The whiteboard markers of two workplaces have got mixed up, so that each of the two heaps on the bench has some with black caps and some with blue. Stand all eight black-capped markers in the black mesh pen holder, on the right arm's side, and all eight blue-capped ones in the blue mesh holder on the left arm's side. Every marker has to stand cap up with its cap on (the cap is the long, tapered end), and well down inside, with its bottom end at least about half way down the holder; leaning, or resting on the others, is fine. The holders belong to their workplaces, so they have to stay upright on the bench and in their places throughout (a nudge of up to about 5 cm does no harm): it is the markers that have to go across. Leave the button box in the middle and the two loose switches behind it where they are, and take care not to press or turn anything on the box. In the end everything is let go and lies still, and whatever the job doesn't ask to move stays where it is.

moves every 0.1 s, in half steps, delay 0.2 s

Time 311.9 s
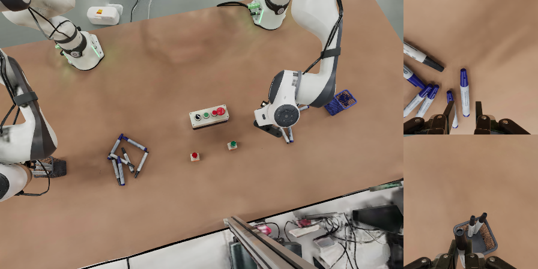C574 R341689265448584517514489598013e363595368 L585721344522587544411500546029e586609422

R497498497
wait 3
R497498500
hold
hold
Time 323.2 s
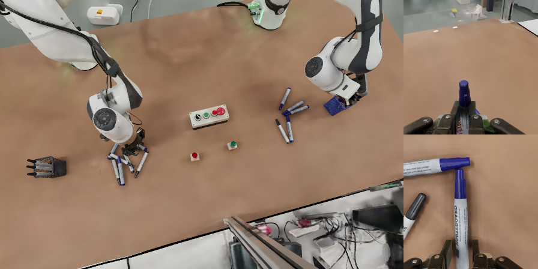C574 R428738301500600501546499589028e382595380 L676709354583556493490502401015e591591438

R501500499500498500483 L501504499
R499500499500500500485 L500504497
R499500499500500500485
R500498500500500500485
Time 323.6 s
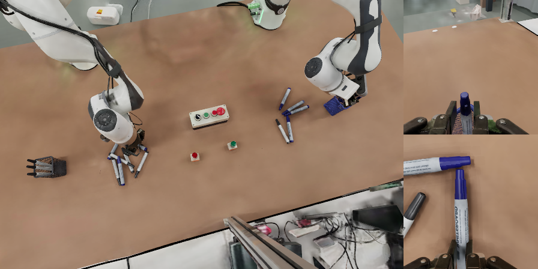C574 R428739301500600501546499589015e384595381 L676710353583556492489502401025e591591437

hold
hold
hold
hold
hold
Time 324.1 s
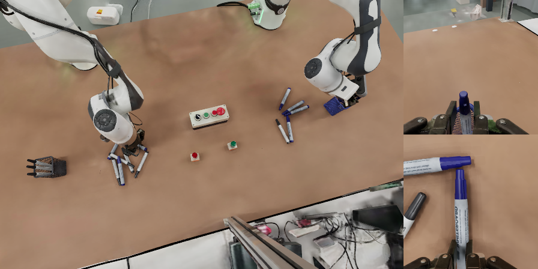C574 R428738301500600501546499589015e383595381 L676710353583556493490502401025e590591437

R503470503500496500490 L487488502
R507440507500490500490 L476476502
R506434508500490500490 L470470505
R513460518500480500490 L465472508500500503500
R525486523497466500490 L459476509502500507500
R538488530499462499490 L449478510503500514515
